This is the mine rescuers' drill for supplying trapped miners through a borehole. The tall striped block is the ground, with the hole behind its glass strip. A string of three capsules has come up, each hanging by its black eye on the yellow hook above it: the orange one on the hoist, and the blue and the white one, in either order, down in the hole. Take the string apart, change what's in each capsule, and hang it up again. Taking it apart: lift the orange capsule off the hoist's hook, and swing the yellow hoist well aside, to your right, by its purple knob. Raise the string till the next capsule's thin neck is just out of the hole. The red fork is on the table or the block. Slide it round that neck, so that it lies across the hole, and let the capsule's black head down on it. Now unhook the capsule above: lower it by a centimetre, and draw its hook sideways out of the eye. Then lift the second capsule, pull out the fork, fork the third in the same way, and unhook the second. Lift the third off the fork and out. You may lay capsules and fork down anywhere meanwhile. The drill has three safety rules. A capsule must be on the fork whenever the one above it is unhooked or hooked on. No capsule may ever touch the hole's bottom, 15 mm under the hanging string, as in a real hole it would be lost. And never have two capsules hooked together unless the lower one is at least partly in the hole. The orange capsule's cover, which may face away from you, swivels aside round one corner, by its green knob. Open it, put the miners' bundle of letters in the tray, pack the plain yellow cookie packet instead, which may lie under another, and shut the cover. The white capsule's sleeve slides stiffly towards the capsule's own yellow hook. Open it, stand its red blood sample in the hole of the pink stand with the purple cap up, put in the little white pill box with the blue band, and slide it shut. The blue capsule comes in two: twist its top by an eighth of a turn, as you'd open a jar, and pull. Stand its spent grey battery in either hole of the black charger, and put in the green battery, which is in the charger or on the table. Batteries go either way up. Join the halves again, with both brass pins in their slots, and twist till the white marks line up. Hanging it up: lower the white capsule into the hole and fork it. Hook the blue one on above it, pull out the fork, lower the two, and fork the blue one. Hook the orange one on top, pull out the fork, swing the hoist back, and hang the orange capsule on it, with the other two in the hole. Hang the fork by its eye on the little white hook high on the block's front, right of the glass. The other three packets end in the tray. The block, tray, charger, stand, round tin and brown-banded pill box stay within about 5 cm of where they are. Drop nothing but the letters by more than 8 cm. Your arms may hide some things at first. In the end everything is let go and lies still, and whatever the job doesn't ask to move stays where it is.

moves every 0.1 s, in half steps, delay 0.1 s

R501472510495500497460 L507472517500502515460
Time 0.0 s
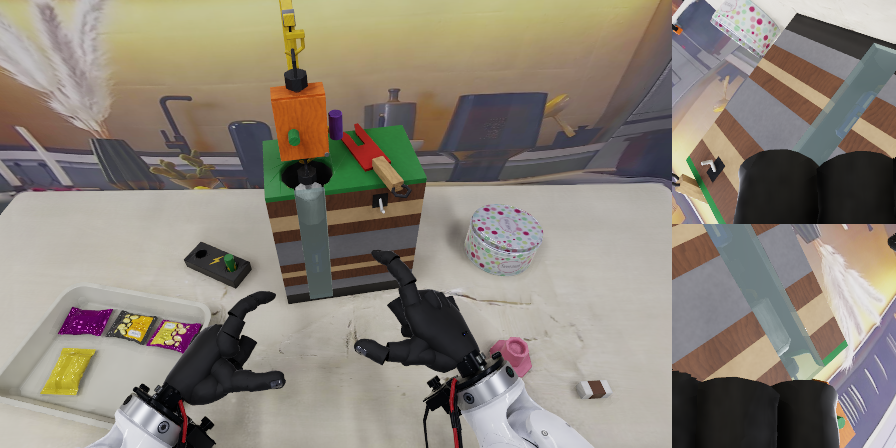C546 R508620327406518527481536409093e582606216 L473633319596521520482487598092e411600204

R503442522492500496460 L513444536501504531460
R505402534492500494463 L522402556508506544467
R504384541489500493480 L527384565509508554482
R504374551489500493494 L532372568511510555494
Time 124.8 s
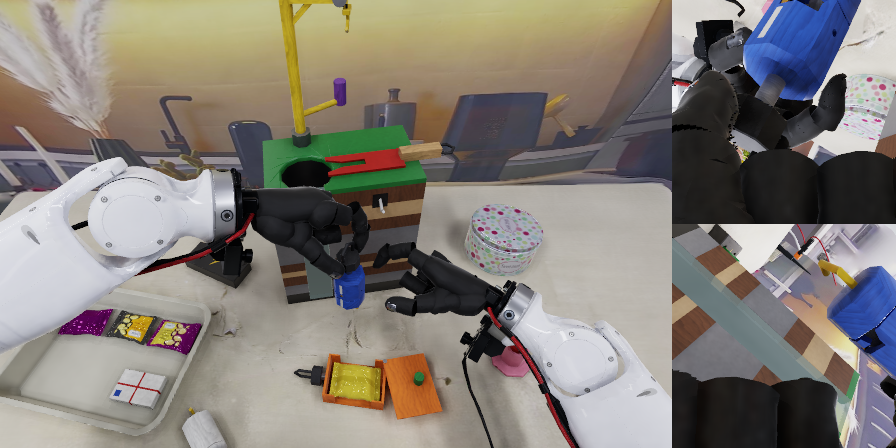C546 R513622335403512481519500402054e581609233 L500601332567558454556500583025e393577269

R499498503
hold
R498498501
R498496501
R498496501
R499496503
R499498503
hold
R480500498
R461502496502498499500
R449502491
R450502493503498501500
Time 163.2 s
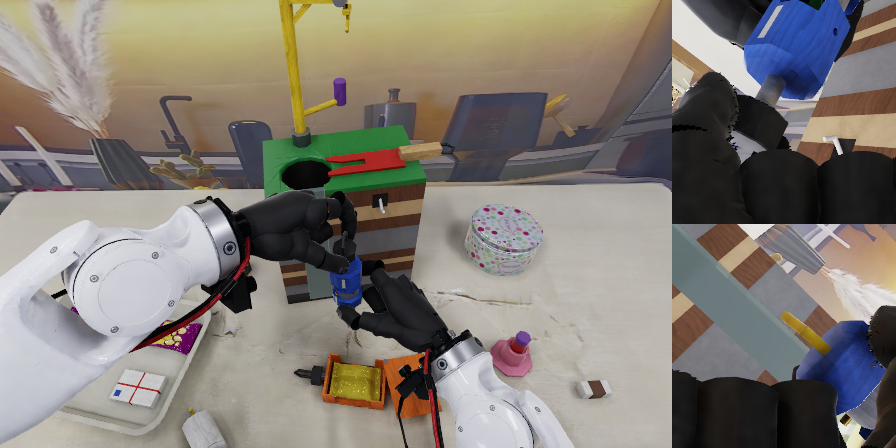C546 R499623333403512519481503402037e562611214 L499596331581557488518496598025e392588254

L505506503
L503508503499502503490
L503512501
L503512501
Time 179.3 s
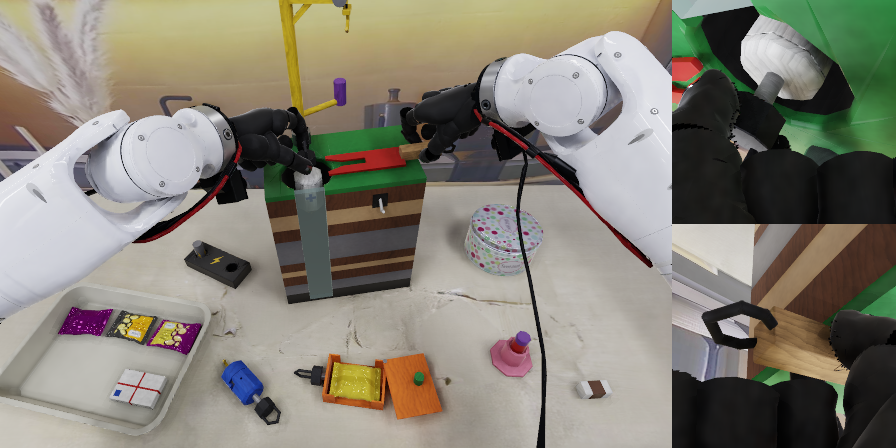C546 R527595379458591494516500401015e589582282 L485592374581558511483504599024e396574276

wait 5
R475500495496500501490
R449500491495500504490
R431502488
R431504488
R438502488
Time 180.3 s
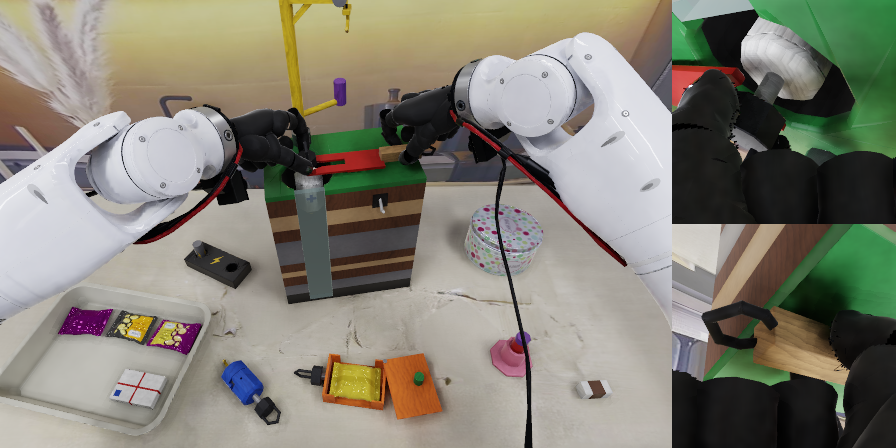C546 R518595378456590492515498401015e585583284 L485592374581558511483504599024e396574276

R448500489
R460502494
R467506494501498497490
R482506497
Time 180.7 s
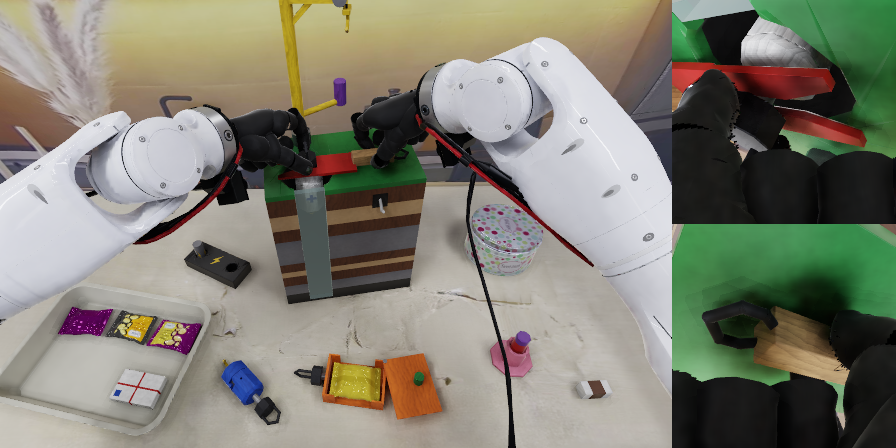C546 R508595376457590492516499401015e581584286 L485592374581558511483504599024e396574276

R493502498
hold
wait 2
L500508500
L500516500
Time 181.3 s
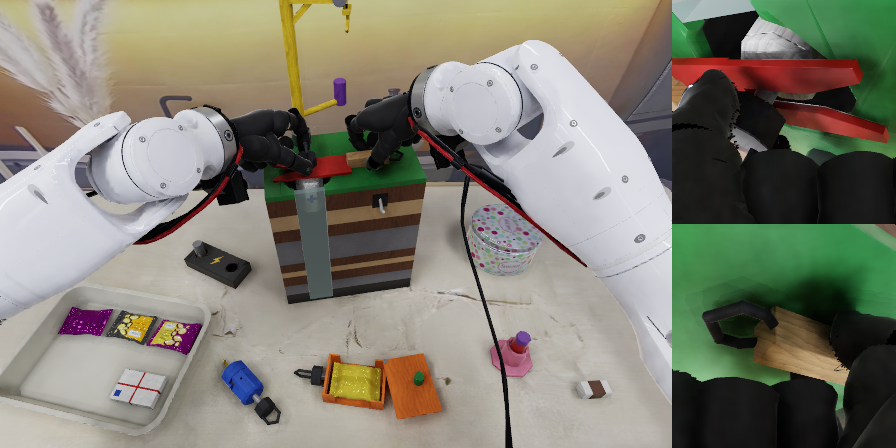C546 R507596376457590492516499401015e580584286 L485592374581558511483504599024e396575276

L500514500
L500508500
hold
hold
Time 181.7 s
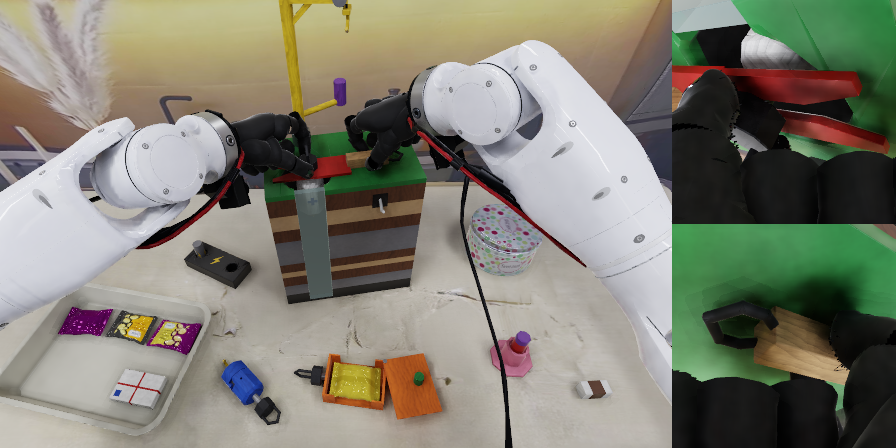C546 R507596376458590492516499401015e580584286 L486594374581558511483504599024e396575276

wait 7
R500500500500500500519 L499502498500500500519
R500500500500500500519 L499502498500500500519
R500500500500500500512 L499502498498500501513
L498494501
L499492503
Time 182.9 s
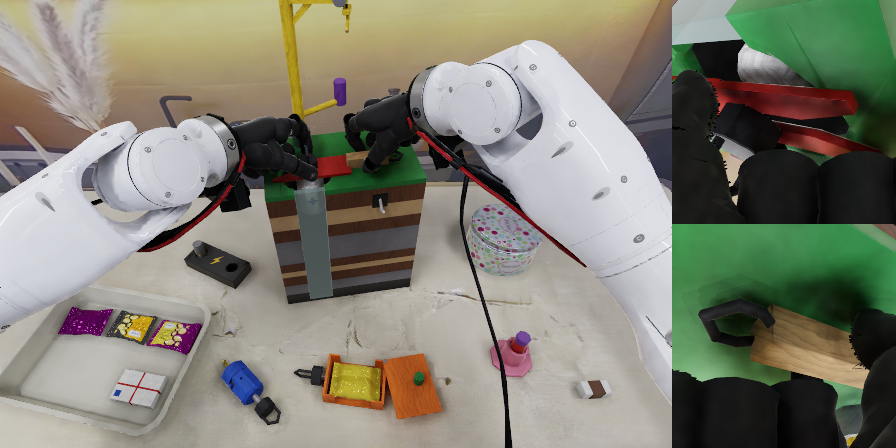C546 R507596376457590492516499401027e580584286 L486595373581558511483504599036e396575276

L499492503
L501492502
L476474497
L454458494
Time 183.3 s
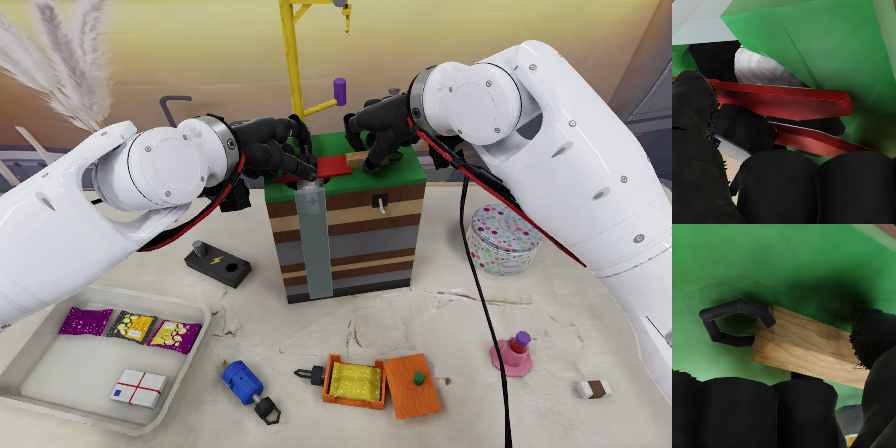C546 R507596376457590492516499401028e580584286 L485595373580558510483505598036e395575275

L424460491507500515500
L410472482508502527500
R511478503 L393490473509502541500
R522454504 L384506465509502554500
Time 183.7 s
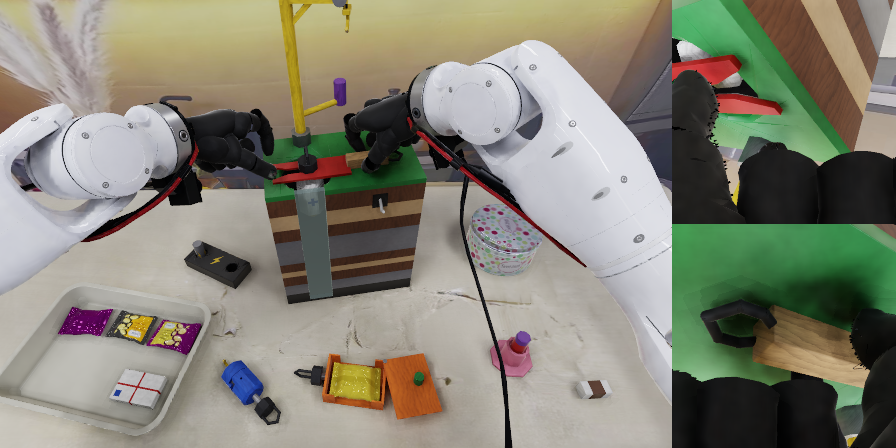C546 R507595376458590492516499401028e580584286 L468591370571569512483500599037e387568269

R523442501505494515500 L399522452510506560500
R518448496508488527500 L419532442512512559500
R513472489510486539500 L456554426511522555500
R503482482513482548500 L480566418511526555500
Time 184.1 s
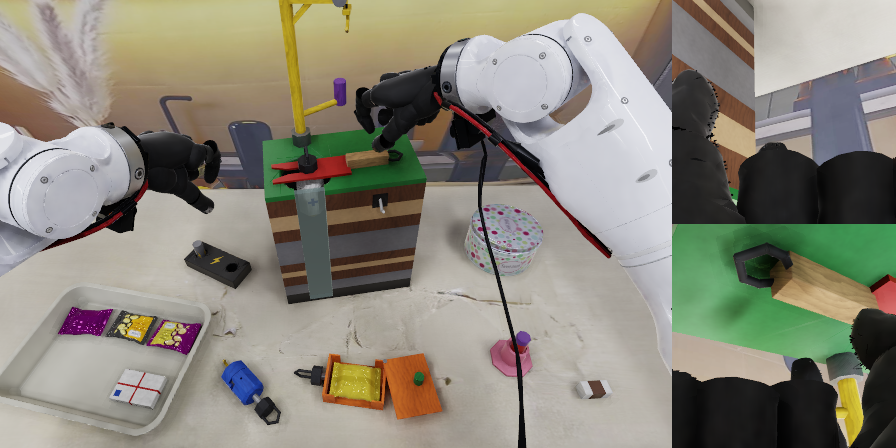C546 R510585376446584492523506403028e583584284 L447598360536592516492486599037e378559259

R504494480512480551500 L512582406508530552500
R505494482512480551500 L529588401507532548500
R506496486511482547500 L542590401508534544500
R502496485509484543500 L547590401505534542500e511542496
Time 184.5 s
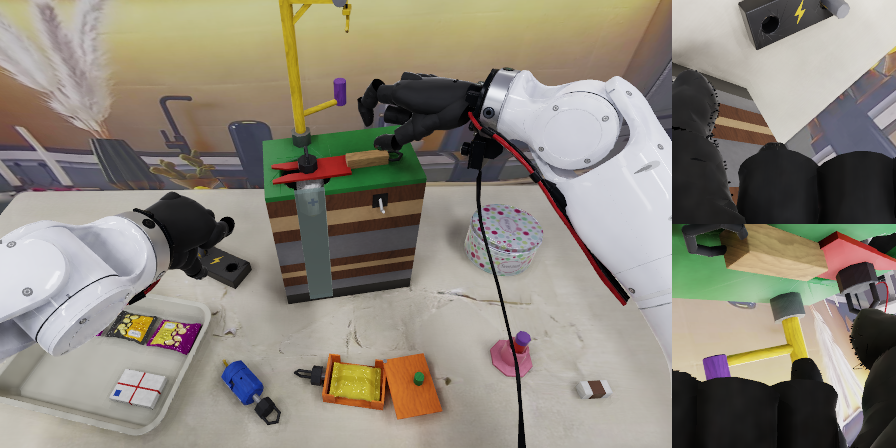C546 R509581371421560490532527409028e585591276 L448614343502598521520479596037e376559254

R501498489506488532500 L555590403504532539500e518554505
R502500493503492522500 L558590404503532537500
R501498497502496512500 L556590405504532539500
L556590405504532539500
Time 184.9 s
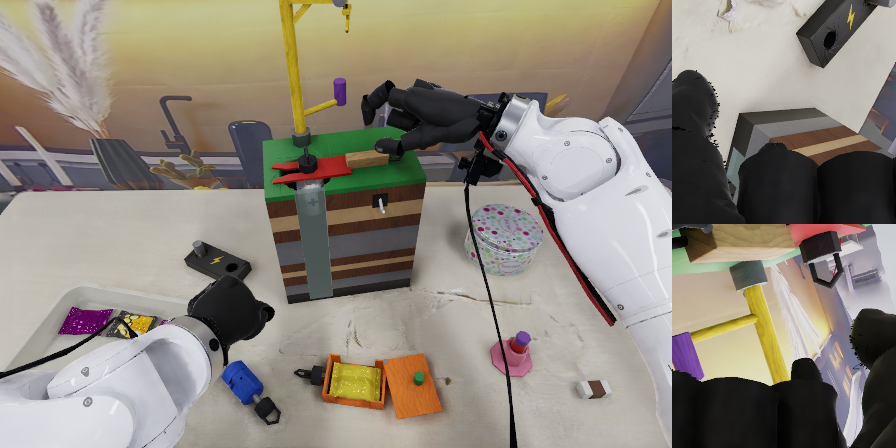C546 R509580369411543485533538413028e582594274 L458632325478593529547484587037e380569255

L553588410503532537500
L547584416503530535500
L532564435502520527500
L522546455500514519500e527540492
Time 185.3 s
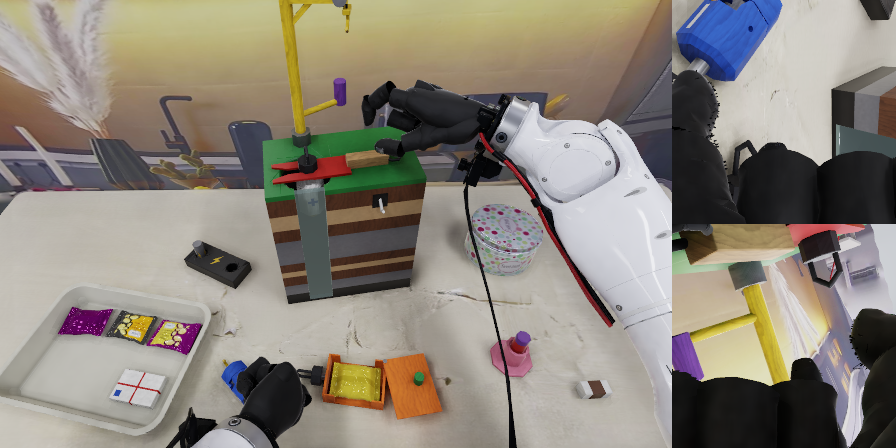C546 R509580369411543485533538414028e582594274 L469649308462584539568496574037e389581258

L511520482500506508500e512520490
L501504497
L498494507
L498494507
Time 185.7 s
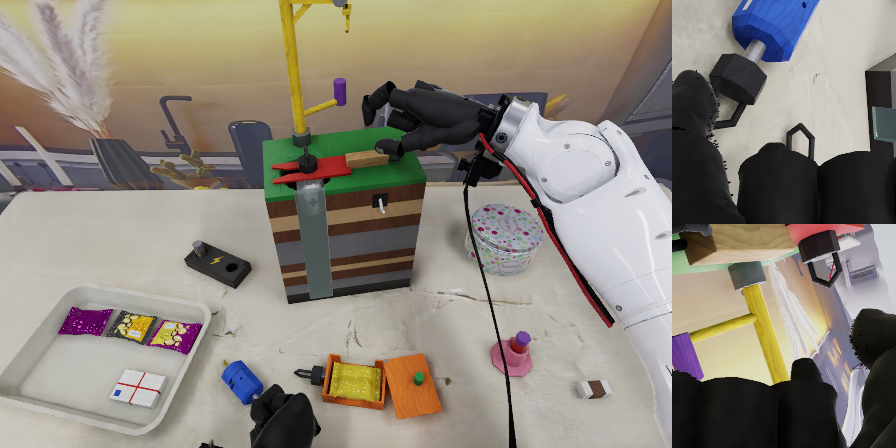C546 R509580369411542485533538414028e582594274 L471654303459582541571500570037e392586257

L498494507
L498494507
L500494506
L500494506
L499496504
L499496504
L499496504
L499496504
L499496504
L501496504
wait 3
L494510508
L488524514
L483532518498498501500
